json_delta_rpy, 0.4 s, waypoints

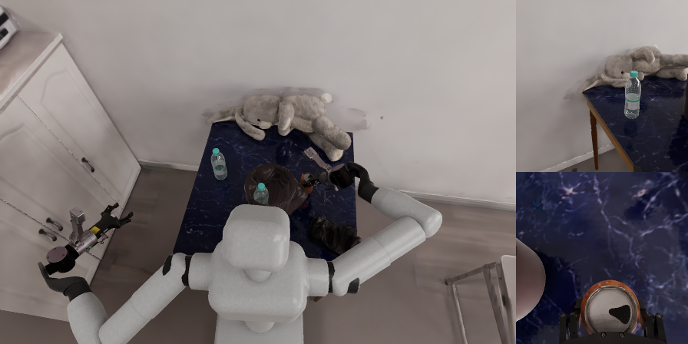R 495 -206 118, 42 37 -83, 67 -75 0, 65. L 256 546 236, 85 -44 -28, -46 -89 -1, 71. Camera -195 -17 1263, 54 3 -84, 5 -100 -1

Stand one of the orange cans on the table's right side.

{"right": {"position": {"x": -3.4, "y": 1.2, "z": -19.8}, "rotation": {"roll": -0.7, "pitch": 0.5, "yaw": 0.6}, "grip": 0.84}}
